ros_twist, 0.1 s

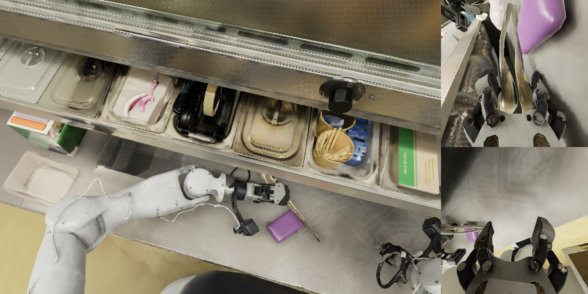R 338 -368 97, 32 -2 -95, -57 -80 -17, 83. L 436 -87 49, 15 -97 -20, 7 21 -97, 67. Camera 182 27 864, 41 11 -91, 26 -97 0

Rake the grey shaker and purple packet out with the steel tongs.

right_twist: {linear: {x: 0.000, y: 0.000, z: 0.000}, angular: {x: 0.00, y: 0.00, z: 0.00}}
right_gripper: {position: 0.084}
left_twist: {linear: {x: -0.016, y: 0.009, z: -0.001}, angular: {x: 0.00, y: 0.00, z: 0.00}}
left_gripper: {position: 0.028}
